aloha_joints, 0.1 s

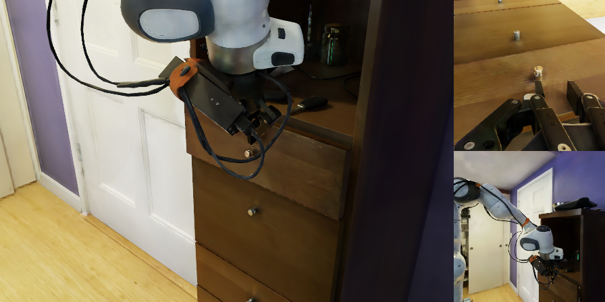R joints 15 -3 -26 -140 41 151 -44, 541 -64 195, 38 27 -89, -6 96 27, 30. Camera 28 -562 512, 61 65 -45, 73 -69 0
[0.260, -0.048, -0.445, -2.450, 0.717, 2.636, -0.762, 0.35]

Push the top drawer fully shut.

[0.267, -0.006, -0.446, -2.413, 0.772, 2.663, -0.804, 0.35]
